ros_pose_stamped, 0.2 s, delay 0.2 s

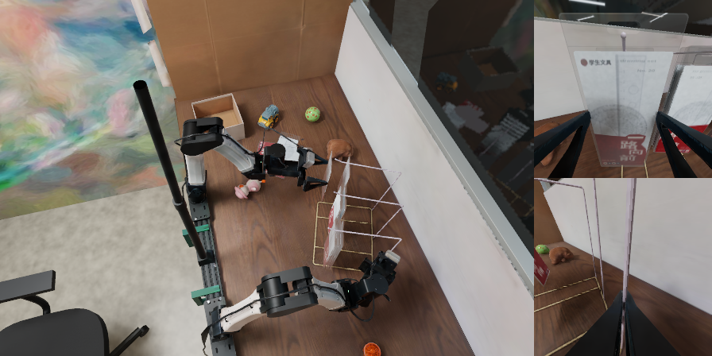R 568 -175 149, 78 61 -16, 62 -79 -1, 3. L 450 126 220, 94 -35 -3, -35 -94 1, 82. Camera 101 -458 1240, 13 51 -85, 97 -24 0
right_pose: {position: {x: 0.5684, y: -0.1750, z: 0.1485}, orientation: {x: -0.722, y: -0.243, z: -0.611, w: 0.216}}
right_gripper: {position: 0.0030}
left_pose: {position: {x: 0.4496, y: 0.1264, z: 0.2195}, orientation: {x: 0.705, y: -0.126, z: 0.686, w: 0.127}}
left_gripper: {position: 0.0822}

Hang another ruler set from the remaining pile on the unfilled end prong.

right_pose: {position: {x: 0.5684, y: -0.1750, z: 0.1488}, orientation: {x: -0.722, y: -0.244, z: -0.611, w: 0.216}}
right_gripper: {position: 0.0000}
left_pose: {position: {x: 0.4563, y: 0.1241, z: 0.2199}, orientation: {x: 0.707, y: -0.124, z: 0.685, w: 0.129}}
left_gripper: {position: 0.0715}
